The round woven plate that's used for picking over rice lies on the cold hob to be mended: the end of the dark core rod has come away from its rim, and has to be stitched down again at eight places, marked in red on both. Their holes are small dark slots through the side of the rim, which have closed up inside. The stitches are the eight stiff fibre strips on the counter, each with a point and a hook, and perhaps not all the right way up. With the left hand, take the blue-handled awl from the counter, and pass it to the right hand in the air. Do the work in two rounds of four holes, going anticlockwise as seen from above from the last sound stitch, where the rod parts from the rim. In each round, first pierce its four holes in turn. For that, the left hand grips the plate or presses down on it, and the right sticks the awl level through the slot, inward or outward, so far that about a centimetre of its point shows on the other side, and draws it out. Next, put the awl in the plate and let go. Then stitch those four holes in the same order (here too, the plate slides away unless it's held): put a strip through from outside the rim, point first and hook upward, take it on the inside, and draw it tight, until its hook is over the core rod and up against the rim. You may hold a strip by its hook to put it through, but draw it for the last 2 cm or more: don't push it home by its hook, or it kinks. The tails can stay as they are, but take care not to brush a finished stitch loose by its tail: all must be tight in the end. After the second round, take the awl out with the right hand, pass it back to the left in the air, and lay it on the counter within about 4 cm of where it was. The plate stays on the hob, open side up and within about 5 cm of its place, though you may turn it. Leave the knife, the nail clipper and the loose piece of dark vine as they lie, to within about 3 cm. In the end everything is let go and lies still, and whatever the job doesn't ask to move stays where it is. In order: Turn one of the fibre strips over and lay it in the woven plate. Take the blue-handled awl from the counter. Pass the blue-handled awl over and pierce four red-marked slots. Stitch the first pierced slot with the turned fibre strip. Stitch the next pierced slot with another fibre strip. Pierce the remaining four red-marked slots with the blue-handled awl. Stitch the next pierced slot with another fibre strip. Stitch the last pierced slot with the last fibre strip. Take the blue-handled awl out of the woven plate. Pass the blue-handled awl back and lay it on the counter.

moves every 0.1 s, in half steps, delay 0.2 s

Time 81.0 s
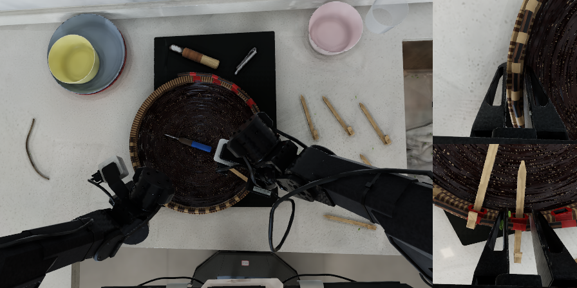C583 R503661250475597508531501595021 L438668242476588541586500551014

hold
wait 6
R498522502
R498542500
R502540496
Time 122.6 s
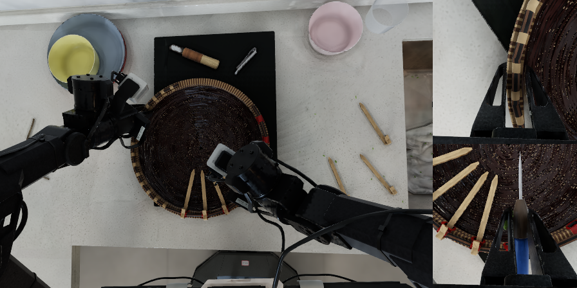C583 R494652248458587527554501584013 L443668283529589536578499437014

L501500516502506500490
L503502514500508500490
L501502514500506500490
L501502514500506500490
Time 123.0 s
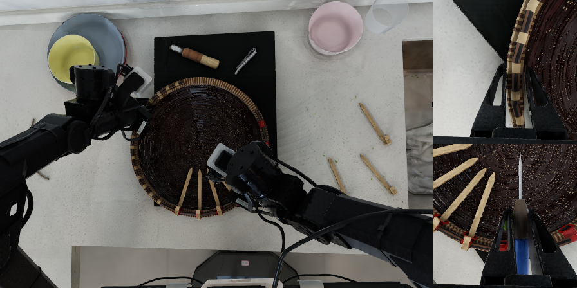C583 R494652248458587527554501584013 L445668285532589534574499433014

L503502514500508500490
L503502514
L499502510
L496502506
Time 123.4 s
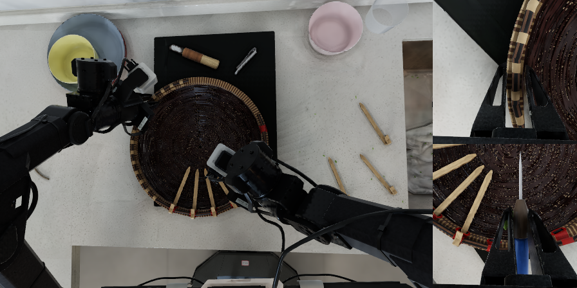C583 R494652248458587527554501584013 L446668287534588532570499428014

L494502502
L494502502
L496502502
L496502502
L496502502
L496502502
L496502502
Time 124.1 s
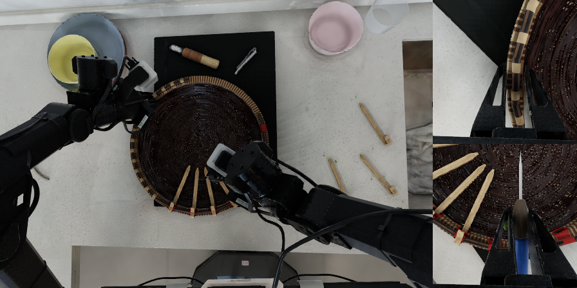C583 R494652248458587527554501584013 L446668288534588532570499429014

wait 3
R518502477500504500490
R537506454500508500490
R544506447500508498490
R544500443500508500490
R544498443502508502490
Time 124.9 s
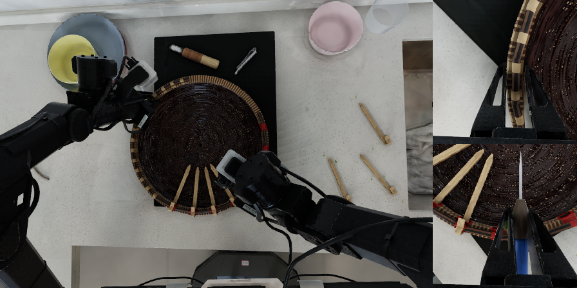C583 R500654242461587529559500581013 L446668288534588533570499429014

R544500447502506502490
R544500447500506500490
R546502443500508500490
R540502445500506502490
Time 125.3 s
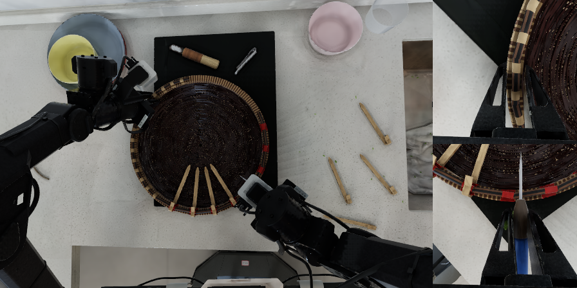C583 R510654232463587532565500576013 L446668288534588533570499429014

R533524454502504502490
R526548466502504502490
R518566477
R509574487496498494490
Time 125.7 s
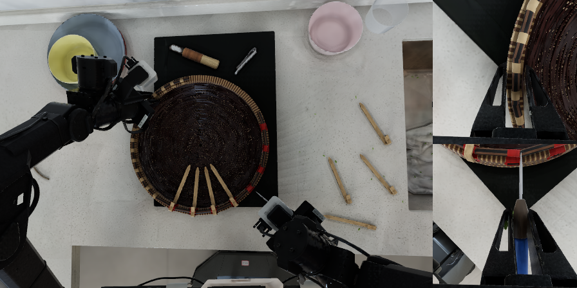C583 R515657225461585536569501572013 L446668288534588533570499429014

R505554492496498494490
R502532496496498494490
R494514502
R483504513
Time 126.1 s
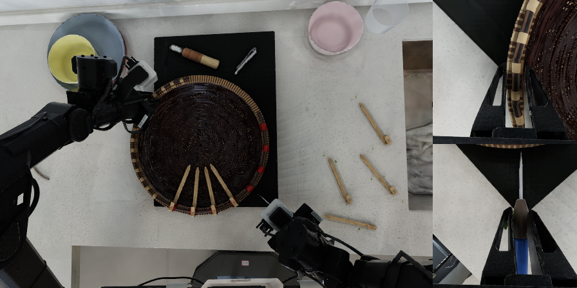C583 R516666223463587534568501573013 L446668288534588533570499429014

R477502518
R479504519
R481504515
R483504513
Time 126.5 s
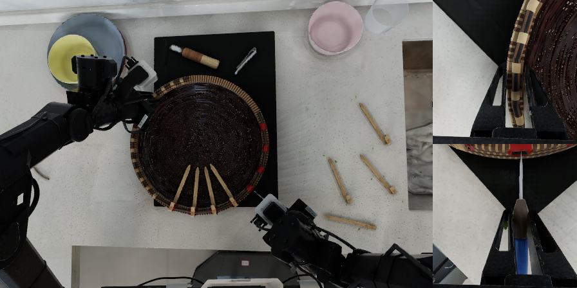C583 R512666227463586534568501573013 L446668288534588533571499429014

R489502507
R489502507
R487502509
R483500511
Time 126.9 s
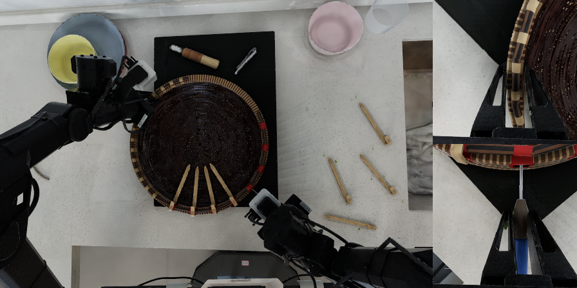C583 R511667228463587533568501573013 L446668288534588533571499429014

R483500511
R489500507
R494502504
R496502502
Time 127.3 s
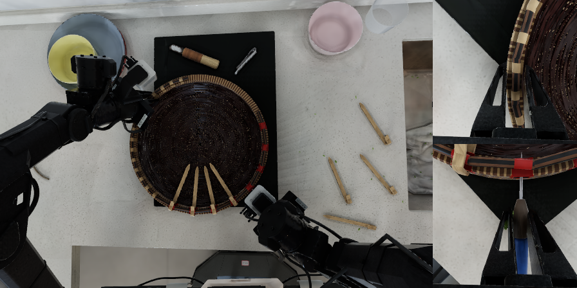C583 R508667230463587533568501573013 L446668288534588533571499429014

hold
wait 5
R517500483
R536500468
R552502470500496498490
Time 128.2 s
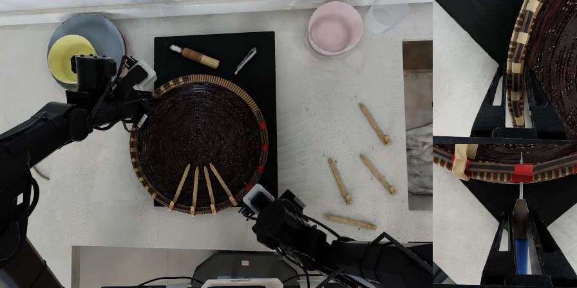C583 R509667229463587534568501573013 L446668288534588533571499429014

R553498484500490498490
R549494519502480500490
R551494552502472500490
R537494551502486502490
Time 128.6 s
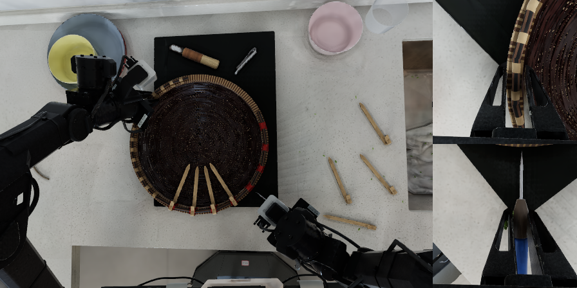C583 R517668226460587529559500581013 L446668288534588533571499429014

R534494554502488500490
R528496552500478500490
R528496554500486500490
R510496535
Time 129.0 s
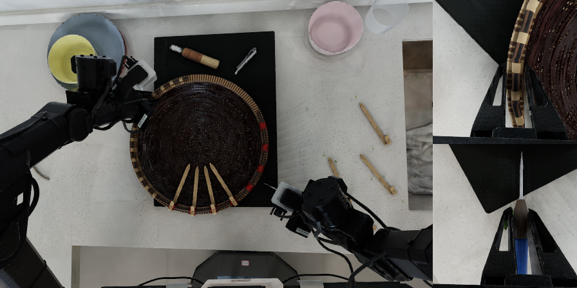C583 R523667236454586521543501590013 L446668288534588533571499429014

R495498516
R483500509
R476500506
R476502506
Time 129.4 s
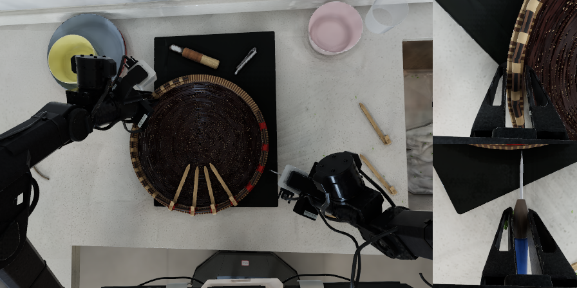C583 R523666241454586522543500590013 L446668288534588533571499429014

R478502504
R481502507
R487498509
R492500505
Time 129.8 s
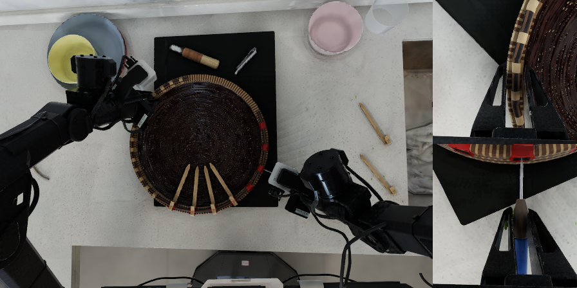C583 R519667242454586520542501591013 L446668288534588533571499429014

R487500507
R483500507
R485500507
R492500503
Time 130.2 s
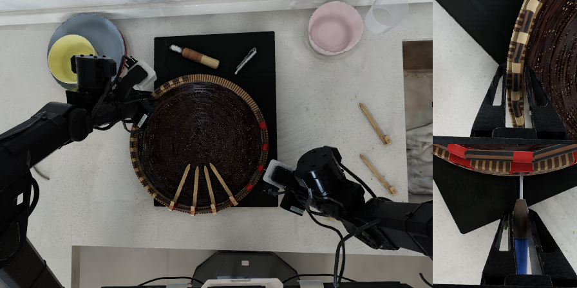C583 R517667243454586521542501591013 L446668288534588533571499429014

hold
hold
hold
hold
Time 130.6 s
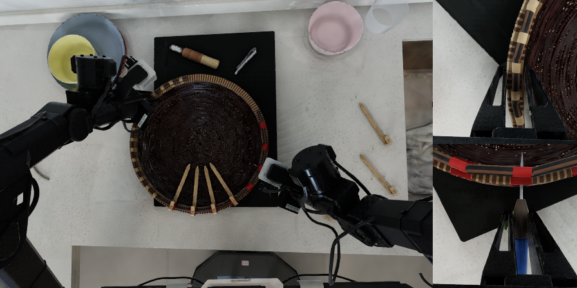C583 R515667243454586521542501591013 L446668288534588533571499429014

R525500492
R547500483
R557500486500494498490
R554498500500490500490
R542496535500480500490
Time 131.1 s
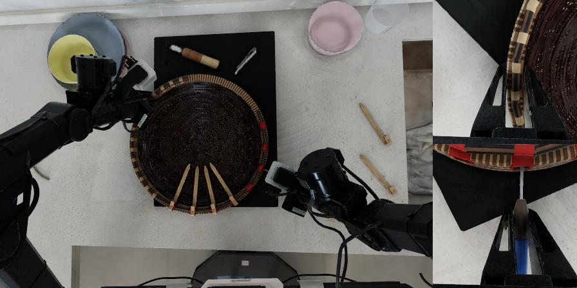C583 R521668241454587519540501592013 L446668288534588533571499429014

R534496560500470500490
R518496553502484500490
R514500555500484500490
R513506547496474498490
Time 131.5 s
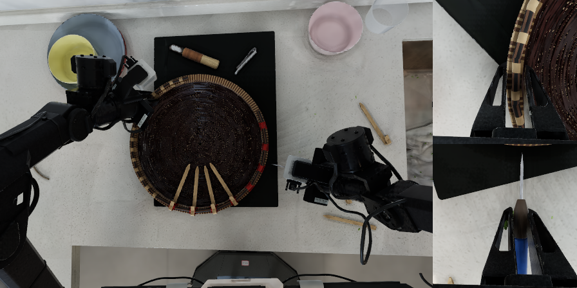C583 R527666250451586515526498597013 L446668288534588533571499429014

R513504551498482498490
R500506526498494500490
R490506503
R478504496
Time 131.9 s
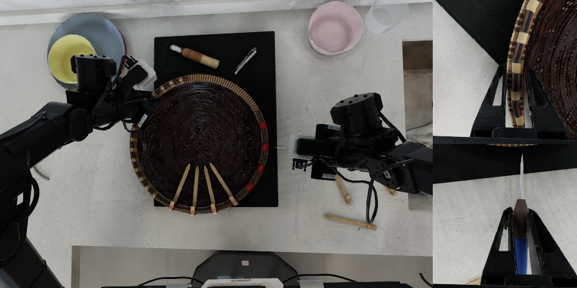C583 R528666257450586508512499599013 L446668288534588533571499429014

R470502498
R470502498
R476502498
R480502499
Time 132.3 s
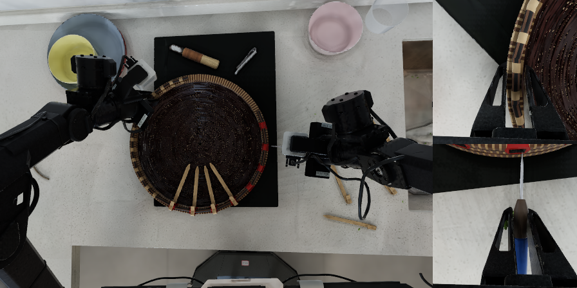C583 R524667257450587507513500599013 L446668288534588533571499429014

R484498503
R486498501
R484500501
R480498501
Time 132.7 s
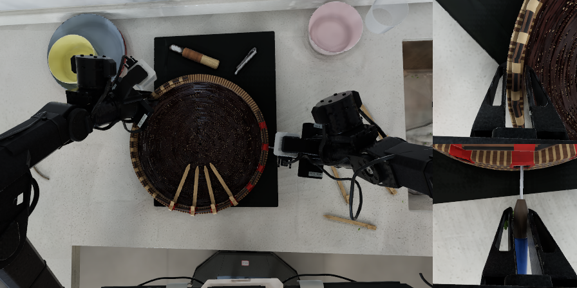C583 R522667257451587506513501599013 L446668288534588533571499429014

R480498501
R488500501
R496502500
hold
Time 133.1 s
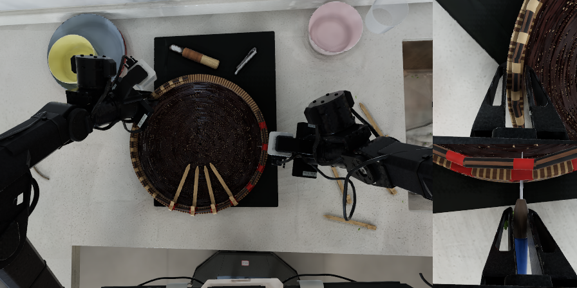C583 R519667257450587506512500599013 L446668288534588533571499429014

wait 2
R524500498
R548500495
R558500506500494500490
R551496518500490500490
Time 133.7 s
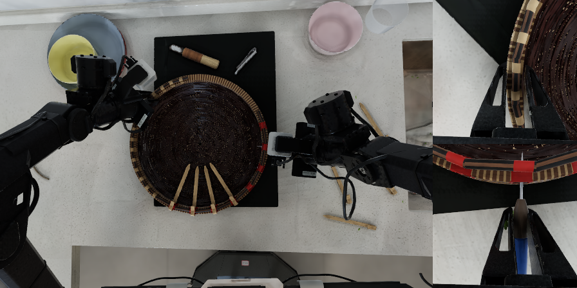C583 R523667257450586505510500600013 L446668288534588533571499429014

R529496548500480500490
R509498569500470500490
R500504554498482498490
R497512548496480498490
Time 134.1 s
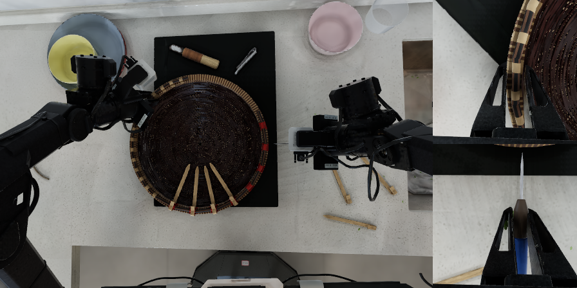C583 R528665264449586499495498600013 L446668288534588533571499429014

R493510546496472498490
R493508550498480500490
R491512521496492500490
R486512499
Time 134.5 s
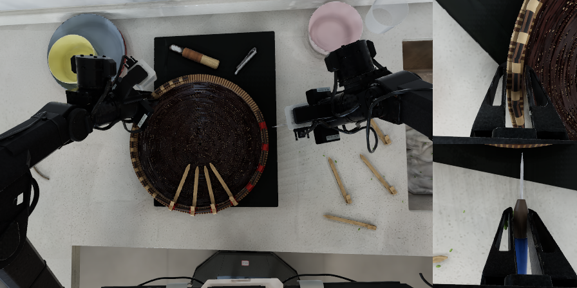C583 R526665274450586492480497598013 L446668288534588533571499429014

R479506491
R473500490
R471498490
R474500492
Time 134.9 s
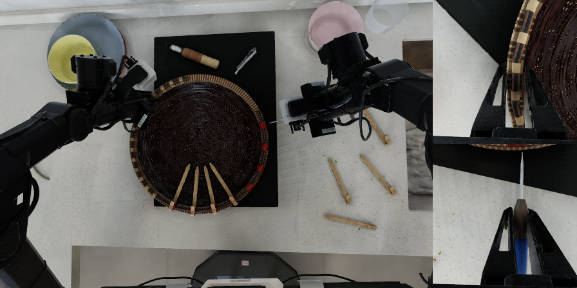C583 R523667274451587490480500598013 L446668288534588533571499429014

R478500492
R482500495
R482498495
R486500495
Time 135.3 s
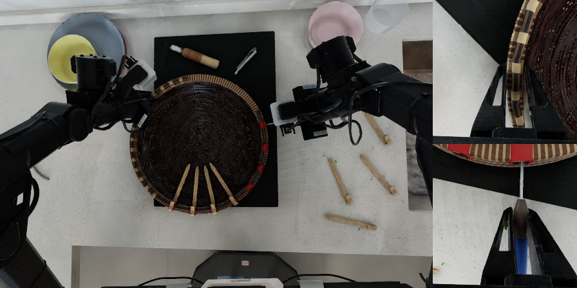C583 R520667273451587490480500598013 L446668288534588533571499429014

R484500495
R482500495
R488500497
R496500498
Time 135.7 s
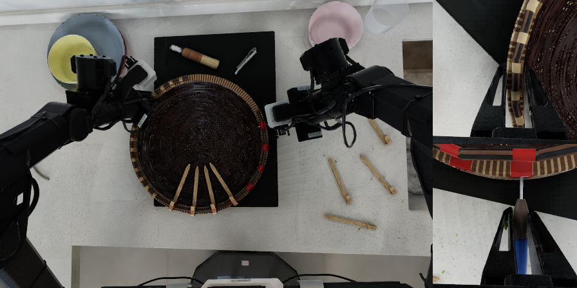C583 R518667272451587490480500598013 L446668288534588533571499429014

hold
hold
R524500506
R545500511
R557488514
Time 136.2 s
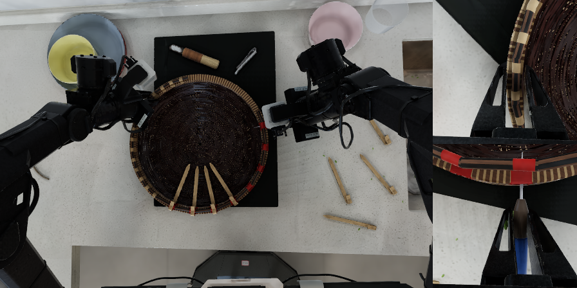C583 R518667272451586490479499598013 L446668288534588533571499429014

R555476514
R527436510
R504404506502504502490
R466420500504512502490
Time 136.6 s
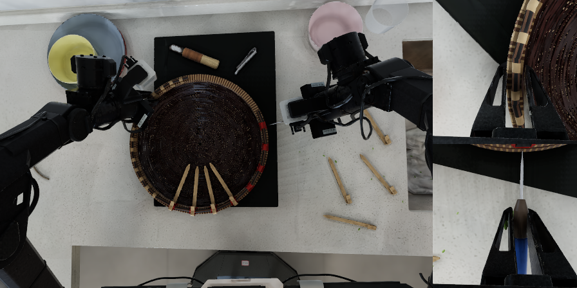C583 R527664274452587488480502598013 L446668288534588533571499429014

R436450494506516502490
R435476485504510502490
R437490482500512500490
R431496483500516500490
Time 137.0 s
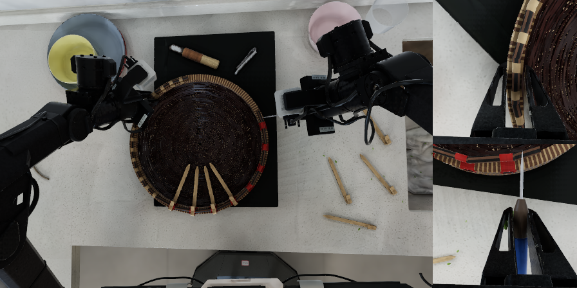C583 R518653273450586494489500599013 L446668288534588533571499429014

R423498481502516502490
R449498482502508502490
R451500485502508502490
R441500486500514500490
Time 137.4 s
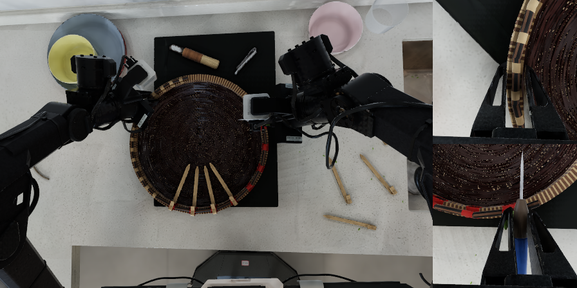C583 R505653270450586500500500600013 L446668288534588533571499429014

R427500483500516500490
R447502482500506500490
R447504486500508502490
R439504488500516500490
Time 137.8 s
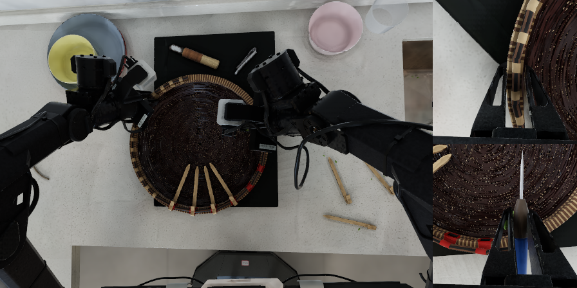C583 R495652268450587505510500599013 L446668288534588533571499429014

R425504485500518500490
R445504482500506502490
R447506484500506502490
R439504488500516500490
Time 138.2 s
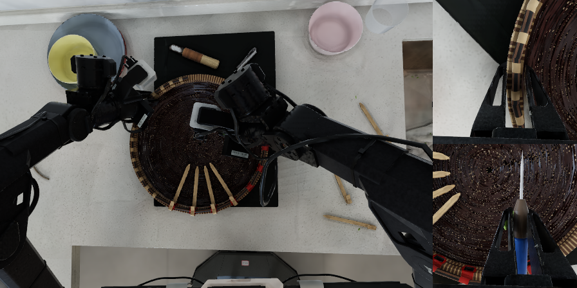C583 R484652266450586510521500598013 L446668288534588533571499429014

R425504487500518500490
R445506480
R451524483498506498490
R447536486498512498490
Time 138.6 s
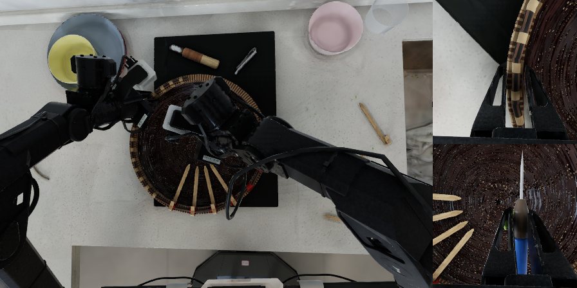C583 R472651265451585516531500595013 L446668288534588533571499429014

R451536489500510498490
R467556484
R482572493
R490580497
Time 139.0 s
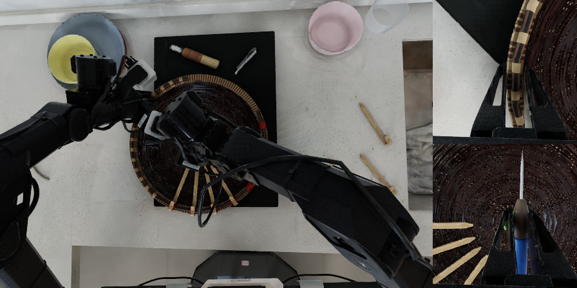C583 R465657263453586520537499593013 L446668288534588533571499429014

R498578496
R502568496
R504542496
R504522498
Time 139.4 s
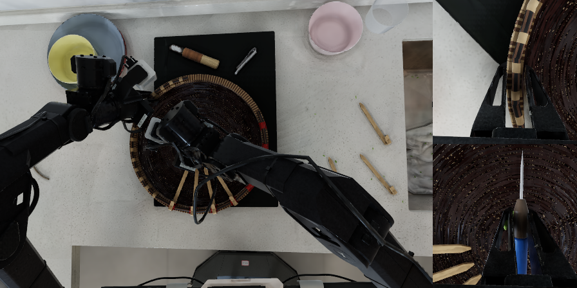C583 R463671263453586519538500593013 L446668288534588533571499429014

R502508498498500500520
R502502500500500500520
R502500502500500500515
hold
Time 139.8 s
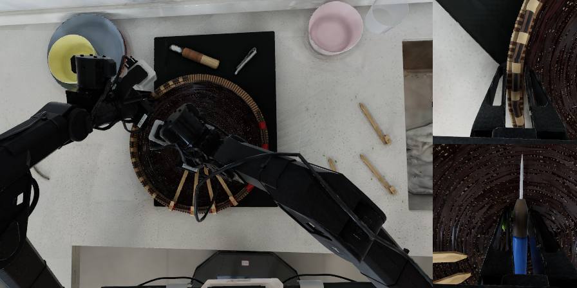C583 R463673263453586519537500593030 L446668288534588533571499429014

hold
hold
hold
R500458500
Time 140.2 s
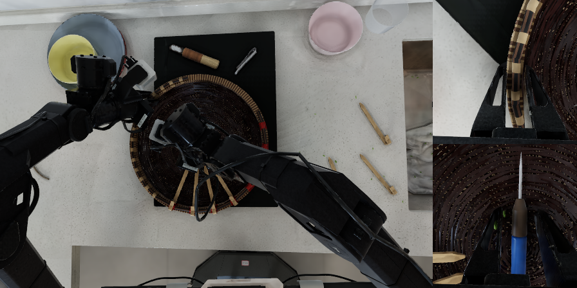C583 R463673263454587519538500593031 L446668288534588533571499429014

R500414500
R529394492500508502495
R555398482500516502495
R576436473496518496500
R576462475496518496500
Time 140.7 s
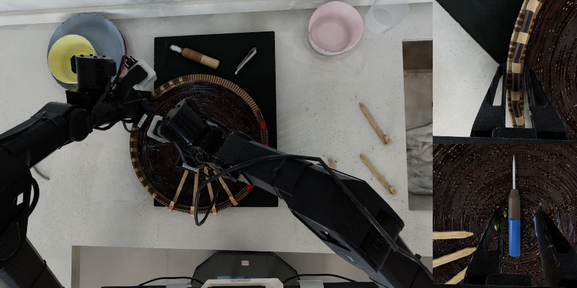C583 R471659260458589519544502590027 L446668288534588533571499429014

R574478475496518498500
R547486483498510498500
R547486483498510498500
R557488482498516498500
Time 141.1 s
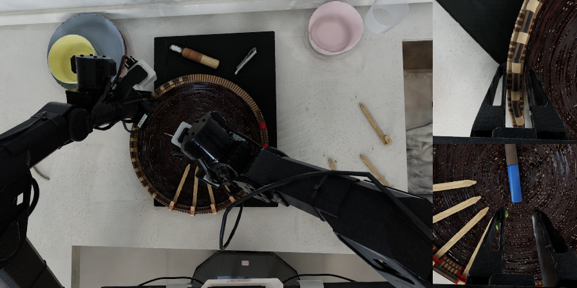C583 R482657255462590520552503585027 L446668288534588533571499429014

R576492473496518496500
R549490485498512498500
R547488487498512498500
R557492482498516498500
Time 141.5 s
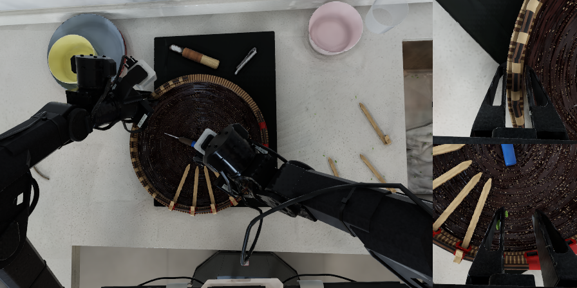C583 R493657251466592520559504581027 L446668288534588533571499429014

R576494473496518494500
R549492483498510498500
R547490485498510498500
R559496482496516498500
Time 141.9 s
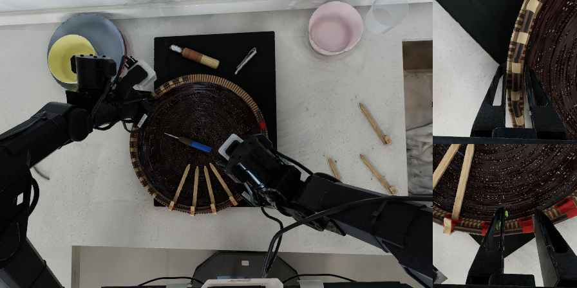C583 R503656247471594521567504575027 L446668288534588533571499429014

R574498473494518496500
R549496485498512498500
R547498485500512498500
R557504482498516496500
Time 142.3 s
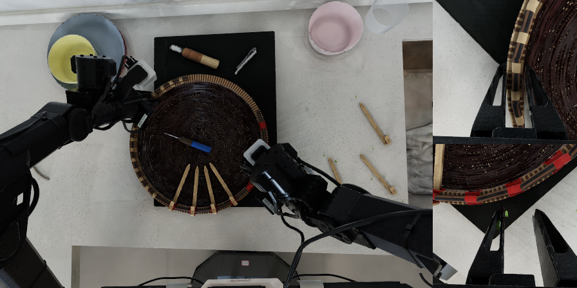C583 R514657243476595520573504568027 L446668288534588533571499429014

R574510473494516494500
R547504483498510498500
R547504485498512498500
R558508480496516498500
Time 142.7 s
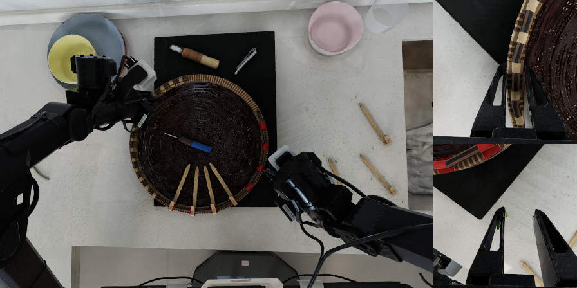C583 R526659239481596520580503560027 L446668288534588533571499429014

R572512473494518496500
R547506483498512496500
R545506485498512498500
R556510480498516498500
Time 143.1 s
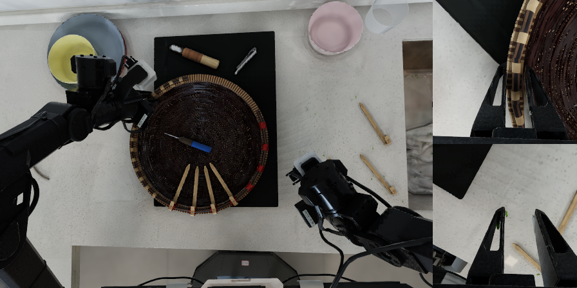C583 R536661235485597518585503553027 L446668288534588533571499429014

R570514475496518494500
R549508481496512496500
R537504487498510498500
R535504488498508500500
